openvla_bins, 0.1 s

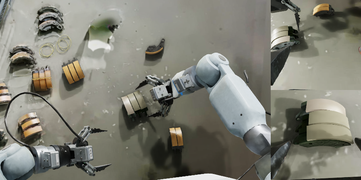R 22 45 1334, -70 35 62, -39 -92 7, 101. L -81 178 1197, 80 -6 60, 13 99 -7, 101. Camera 1331, 0 -17 -99

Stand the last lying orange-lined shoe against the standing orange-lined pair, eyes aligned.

130 127 124 127 128 128 255 128 128 128 128 128 128 255
